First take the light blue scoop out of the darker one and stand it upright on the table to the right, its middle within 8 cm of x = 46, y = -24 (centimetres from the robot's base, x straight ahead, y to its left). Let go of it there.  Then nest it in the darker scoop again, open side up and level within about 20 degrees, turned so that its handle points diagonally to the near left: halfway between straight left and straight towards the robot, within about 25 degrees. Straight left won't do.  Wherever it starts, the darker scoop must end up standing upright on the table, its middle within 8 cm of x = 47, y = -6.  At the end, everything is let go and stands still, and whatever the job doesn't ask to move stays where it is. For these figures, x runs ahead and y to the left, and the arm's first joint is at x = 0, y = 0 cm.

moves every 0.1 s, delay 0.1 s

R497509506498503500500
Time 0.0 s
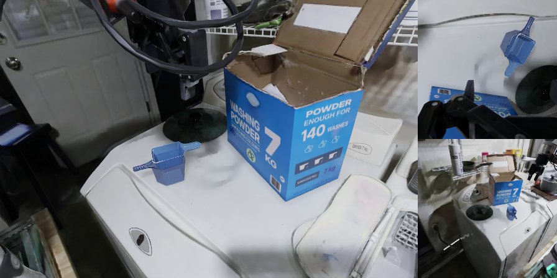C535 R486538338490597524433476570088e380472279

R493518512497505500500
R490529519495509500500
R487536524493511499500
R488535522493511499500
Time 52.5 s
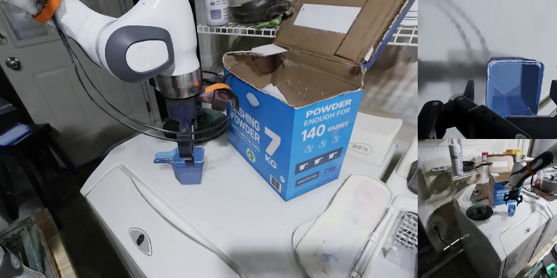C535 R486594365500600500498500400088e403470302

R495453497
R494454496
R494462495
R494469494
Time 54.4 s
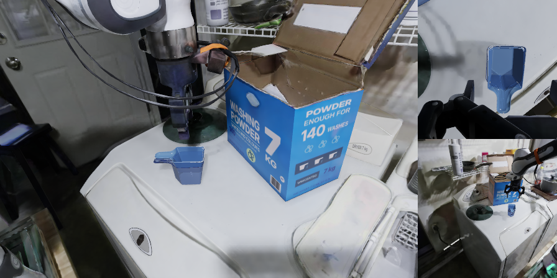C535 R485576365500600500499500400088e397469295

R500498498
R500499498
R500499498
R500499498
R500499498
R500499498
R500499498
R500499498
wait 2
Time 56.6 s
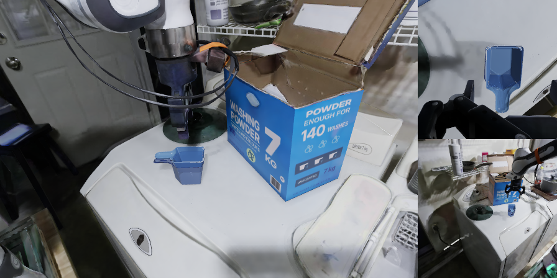C535 R485575364500600500498500400088e396469295

done
